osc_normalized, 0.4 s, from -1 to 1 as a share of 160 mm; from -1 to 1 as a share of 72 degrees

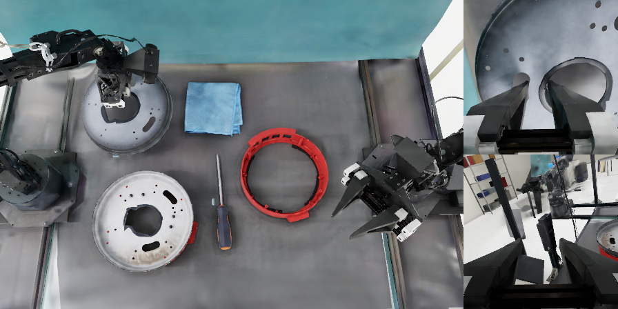R -158 -221 305, -54 84 4, 81 53 -26, 40. L 226 235 118, 10 -8 -99, -99 2 -10, 19. Camera -263 -14 958, 34 -2 -94, -2 -100 1

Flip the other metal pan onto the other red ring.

[0.060, 0.047, -0.026, 0.016, -0.034, -0.032, -0.37, -0.186, -0.258, 0.480, -0.242, -0.273, -0.220, 1.00]
